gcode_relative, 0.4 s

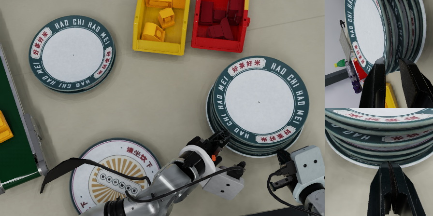R 289 -265 50, 85 24 -47, 28 -96 0, 0. L 315 -146 109, 54 -65 -54, -34 42 -84, 17. Camera 79 -9 914, 36 -3 -93, -10 -100 0

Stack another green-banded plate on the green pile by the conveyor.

T1 G91 G1 X0.0 Y0.0 Z0.0 A0.0 B0.0 C0.0 S0.1
T2 G91 G1 X-0.1 Y0.2 Z0.1 A-0.1 B0.0 C-0.1 S15.9
